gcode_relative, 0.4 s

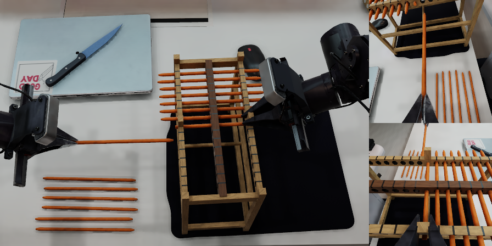R 359 -134 201, -2 86 -51, 100 1 -1, 12. L 343 178 177, 9 -79 -60, -99 1 -16, 5. Camera 0 2 830, 49 -3 -87, -6 -100 1

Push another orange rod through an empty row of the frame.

T1 G91 G1 X0.0 Y0.0 Z0.0 A0.0 B0.0 C0.0 S0.0
T2 G91 G1 X-0.2 Y-0.5 Z0.3 A-0.1 B0.4 C0.1 S0.0
